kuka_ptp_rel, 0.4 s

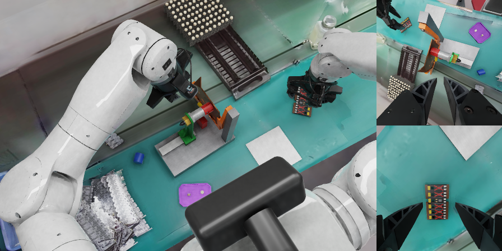R joints -6 -11 -40 -90 -30 -25 39, 297 -457 44, 0 0 -100, 67 75 1, 69. L joints 25 -78 -23 -87 22 0 -89, 405 -89 240, 2 -27 -96, -40 88 -25, 24. Camera 37 84 1071, 31 -17 -93, -48 -88 0

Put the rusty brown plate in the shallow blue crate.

R: PTP_REL {A1 0.07, A2 0.16, A3 0.00, A4 -0.10, A5 -0.01, A6 0.00, A7 0.01}
R: GRIP(67.8)
L: PTP_REL {A1 -7.15, A2 -12.52, A3 11.80, A4 13.69, A5 -2.58, A6 -10.34, A7 2.62}
L: GRIP(24.0)
